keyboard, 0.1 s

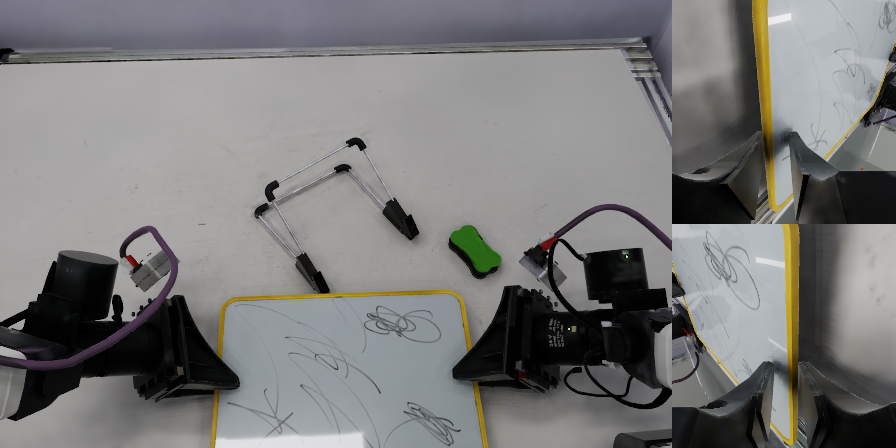R 152 684 273, -75 62 25, 64 77 2, 18. L -137 686 265, 72 63 28, 65 -76 3, 20. Camera 715, 0 82 58, 100 1 0

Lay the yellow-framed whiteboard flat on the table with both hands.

R> x18 L> x20
